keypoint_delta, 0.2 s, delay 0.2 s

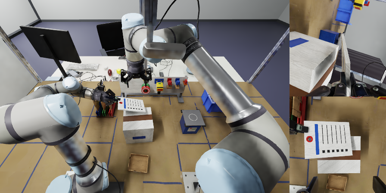R -43 441 486, -1 100 6, 100 0 9, 87. L -181 645 569, 97 23 -8, 24 -93 28, 8. Camera 926, 0 73 68, 100 0 0

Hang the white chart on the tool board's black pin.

R500555506481483563489487575 L516442574472584508467559498
